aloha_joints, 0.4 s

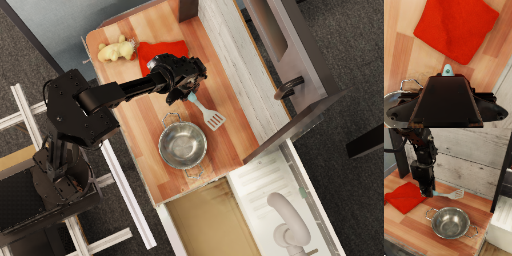R joints 13 17 33 3 39 -97, 275 65 52, -1 1 -100, 95 30 -1, 16. Camera 176 -164 1150, 7 14 -99, 91 -42 0
[0.227, 0.302, 0.575, 0.057, 0.688, -1.694, 0.32]

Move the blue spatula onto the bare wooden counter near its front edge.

[0.237, 0.289, 0.568, 0.049, 0.706, -1.678, 0.00]
